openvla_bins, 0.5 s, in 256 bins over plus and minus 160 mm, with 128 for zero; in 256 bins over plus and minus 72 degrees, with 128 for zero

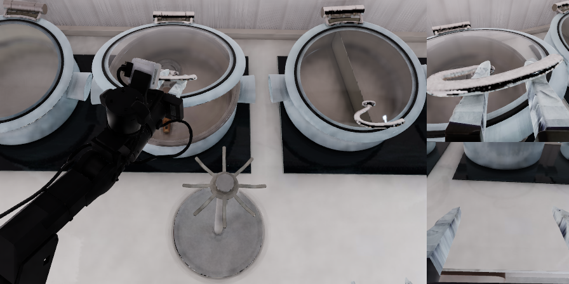R 321 286 750, 2 -86 50, 100 1 -4, 101. L -75 -125 753, 39 -72 58, 92 32 -23, 33. Camera 945, 0 -37 -93

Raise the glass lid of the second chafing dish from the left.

128 128 128 128 128 128 255 128 88 110 132 128 127 83
